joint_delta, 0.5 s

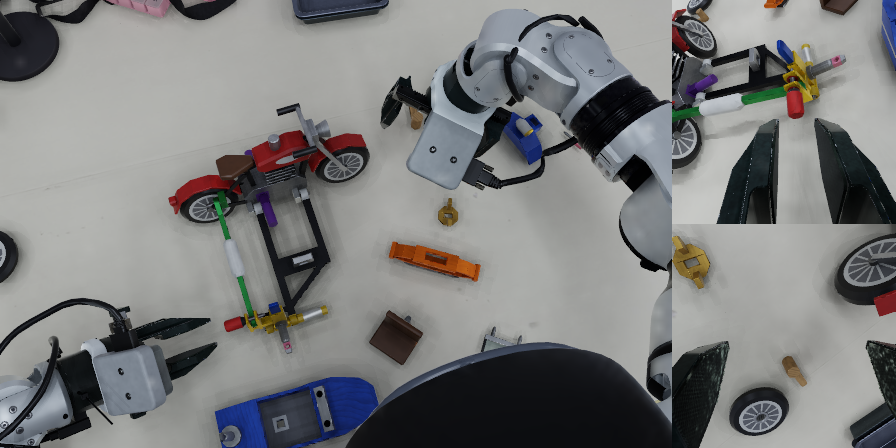R joints -74 -45 56 41 -12 -37 71, 354 -121 76, 10 26 -96, 58 77 26, 77. L joints -8 64 -21 11 -24 -40 -59, 221 144 62, 19 -87 -45, -92 1 -39, 20. Camera 76 54 684, 33 -10 -94, -28 -96 0

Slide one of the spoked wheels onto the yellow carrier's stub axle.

R457501579585205395272501 L500500500500500500500501
